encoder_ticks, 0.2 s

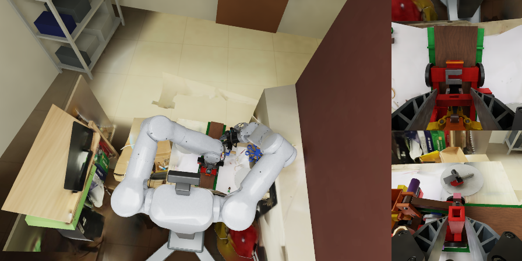R joints 18 -57 -74 -76 87 -26 43, 449 -149 133, 6 70 -71, 100 -9 0, 20. L joints -15 -98 36 -93 -12 -3 -51, 297 -104 112, 3 -2 -100, 9 100 -1, 45. Camera -155 -47 1355, 48 3 -88, 10 -99 2
2251,1398,1211,1179,3039,1750,2534,20,1879,936,2460,986,1909,2017,1464,45

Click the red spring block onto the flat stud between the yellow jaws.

2251,1398,1211,1179,3039,1750,2534,13,1880,936,2461,991,1909,2014,1463,0
